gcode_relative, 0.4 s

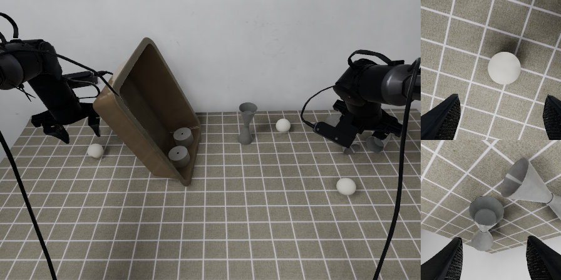R 454 -348 95, 27 -53 -80, 79 60 -13, 51. L 464 338 101, 14 4 -99, 26 -96 -1, 65. Camera 17 20 535, 69 1 -72, -1 -100 -3

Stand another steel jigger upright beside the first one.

T1 G91 G1 X22.5 Y-55.0 Z1.6 A5.4 B-1.7 C-6.0 S52.0
T2 G91 G1 X0.0 Y0.0 Z0.0 A0.0 B0.0 C0.0 S65.8
